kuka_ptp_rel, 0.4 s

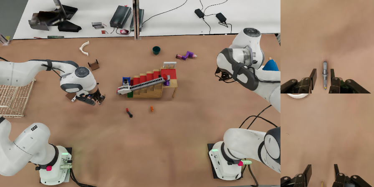R joints -12 -26 16 -144 8 119 82, 403 -483 286, 0 0 -100, -99 -12 1, 48. L joints 53 51 -81 -144 71 125 122, 361 280 73, 0 0 -100, 38 92 0, 31. Camera -157 -10 1206, 44 0 -90, -2 -100 -1

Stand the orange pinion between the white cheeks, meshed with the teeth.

R: GRIP(47.6)
L: PTP_REL {A1 -2.06, A2 0.85, A3 3.06, A4 0.55, A5 2.50, A6 1.00, A7 -1.17}
L: GRIP(31.5)
